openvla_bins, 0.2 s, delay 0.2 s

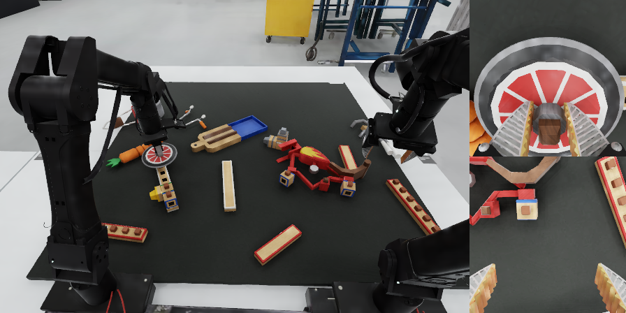R 333 -6 555, 8 57 82, 96 17 -22, 70. L -233 -20 781, 2 69 72, 39 66 -64, 22. Camera 566, -1 -75 -66

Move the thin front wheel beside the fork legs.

128 128 128 128 128 128 198 128 128 128 127 128 128 0
